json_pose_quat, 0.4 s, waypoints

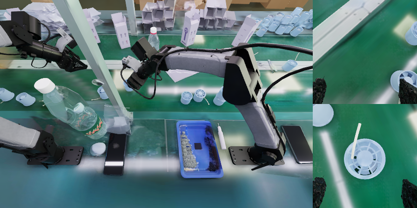R 346 114 81, 24 58 -78, 92 -39 -1, 80. L 381 351 163, 44 -49 -75, -74 -68 1, 79. Camera -84 3 556, 52 0 -85, 0 -100 0
{"right": {"position": [0.346, 0.114, 0.081], "rotation": [0.187, -0.787, -0.519, -0.275], "gripper": 0.080}, "left": {"position": [0.381, 0.351, 0.163], "rotation": [0.146, 0.858, -0.375, 0.319], "gripper": 0.079}}

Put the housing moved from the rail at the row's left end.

{"right": {"position": [0.362, 0.147, 0.037], "rotation": [0.184, -0.789, -0.518, -0.274]}, "left": {"position": [0.382, 0.351, 0.163], "gripper": 0.080}}
